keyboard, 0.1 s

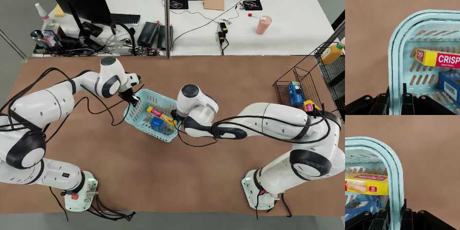R 47 1010 442, -8 100 3, 89 9 -45, 19. L -229 1015 562, 14 99 -7, 90 -16 -41, 19. Camera 1258, 0 90 44, 100 0 0

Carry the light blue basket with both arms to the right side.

R> d15 w1 x19 L> d15 x19
